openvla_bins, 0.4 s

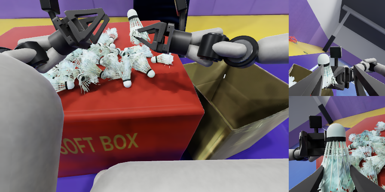R -16 -165 384, -96 -25 15, 21 -24 95, 30. L -102 -193 346, 86 -49 -12, 1 24 -97, 43. Base. Camera 750, 0 -69 -72

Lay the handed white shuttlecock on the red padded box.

110 122 110 134 84 165 82 128 128 128 128 128 128 121 128 128 128
